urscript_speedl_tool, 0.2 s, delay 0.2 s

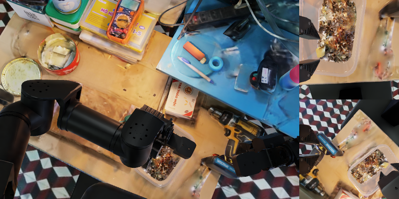R 267 884 55, -17 98 -4, -26 -1 97, 22. L 2 1011 66, -7 97 -22, -49 -23 -84, 44. Camera 1108, 0 97 25, 100 0 0

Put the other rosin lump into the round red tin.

speedl(in_tool([0.000, 0.000, 0.000, 0.00, 0.00, 0.00]), a=5) # right
rq_move(201) # right
speedl(in_tool([0.000, 0.004, 0.039, 0.00, 0.00, 0.00]), a=5) # left
rq_move(151) # left
